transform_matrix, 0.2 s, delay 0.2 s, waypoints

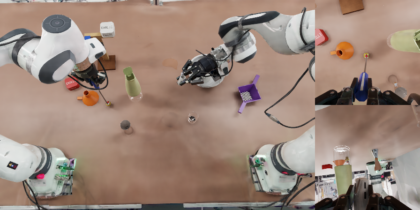R 347 -101 175, -41 85 -32, -91 -39 12, 26. L 289 266 280, 1 2 -100, -16 -99 -2, 18. Camera -82 9 1055, 33 0 -94, -1 -100 -1
right matrix: 0.022 -0.913 -0.408 0.347 -0.343 -0.390 0.854 -0.101 -0.939 0.122 -0.322 0.175; gripper: 0.026
left matrix: 0.987 -0.161 0.006 0.289 -0.161 -0.987 0.020 0.266 0.003 -0.020 -1.000 0.280; gripper: 0.018

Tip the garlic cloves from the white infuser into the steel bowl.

right matrix: 0.032 -0.902 -0.431 0.304 -0.394 -0.408 0.824 -0.065 -0.919 0.143 -0.369 0.169; gripper: 0.000
left matrix: 0.988 -0.157 0.001 0.289 -0.157 -0.987 0.024 0.265 -0.003 -0.024 -1.000 0.280; gripper: 0.000
